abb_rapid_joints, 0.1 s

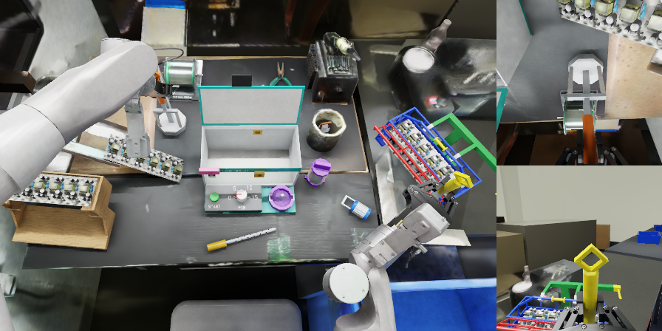R joints -19 3 -13 -134 -6 21 -63, 353 -379 308, 60 -79 12, -79 -61 0, 16. L joints -107 22 123 -58 30 -43 -36, 645 176 189, 44 -3 -90, 5 100 0, 16. Camera 150 -1 865, 41 -4 -91, -3 -100 3
T_ROB_R: MoveAbsJ [-19.0,3.4,-12.9,-133.6,-6.3,21.1,-63.5], vmax, fine, tool0;
T_ROB_R: g_MoveTo 16.0;
T_ROB_L: MoveAbsJ [-106.6,22.2,123.3,-58.0,29.9,-42.7,-35.9], vmax, fine, tool0;
T_ROB_L: g_MoveTo 15.5;

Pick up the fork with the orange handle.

T_ROB_R: MoveAbsJ [-18.8,3.4,-12.9,-133.6,-6.2,21.2,-63.3], vmax, fine, tool0;
T_ROB_R: g_MoveTo 0.0;
T_ROB_L: g_MoveTo 0.0;
